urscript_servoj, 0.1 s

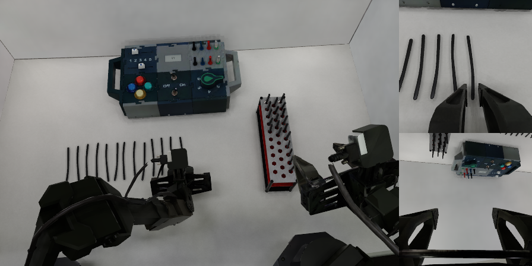R joints 31 -72 46 -17 63 20, 168 -247 385, 79 22 -57, -23 97 6, 71. L joints -63 33 35 -84 -41 29, 297 -3 31, 73 -3 -68, -3 -100 1, 13. Camera -31 -39 931, 43 -2 -90, -9 -100 -2
servoj([0.5444, -1.2630, 0.8115, -0.2906, 1.1021, 0.3577]) # right
rq_move(0) # right
servoj([-1.0924, 0.5705, 0.6151, -1.4641, -0.7074, 0.4996]) # left
rq_move(208) # left

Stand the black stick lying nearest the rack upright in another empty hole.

servoj([-1.0952, 0.5846, 0.6064, -1.4560, -0.7120, 0.4974]) # left
rq_move(204) # left
